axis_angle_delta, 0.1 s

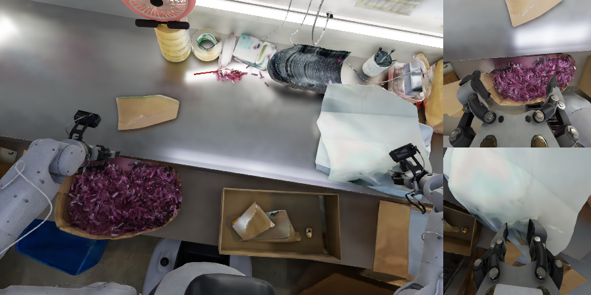R 511 -582 155, 39 7 -92, 55 -82 17, 40. L 404 440 151, 26 0 -96, -4 -100 -1, 120. Camera 300 59 1071, 19 -3 -98, 16 -98 6

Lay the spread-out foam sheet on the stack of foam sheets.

right position: -1.3 -2.7 -2.5; rotation: -0.42 0.04 -0.91 2.2; gripper: 0.0
left position: 0.0 0.0 0.0; rotation: -0.46 0.15 -0.88 0.1; gripper: 12.1
